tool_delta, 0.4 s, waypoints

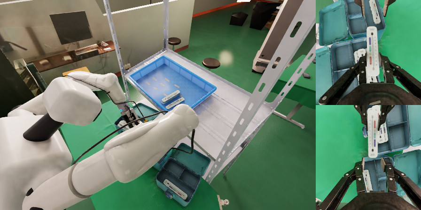R 0 791 383, -19 96 20, 73 0 68, 43. L -64 841 455, 44 78 -46, -72 0 -69, 30. Camera 1047, 0 72 69, 100 0 0

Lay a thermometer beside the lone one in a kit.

R500500500500499500501 L507501510499500501489
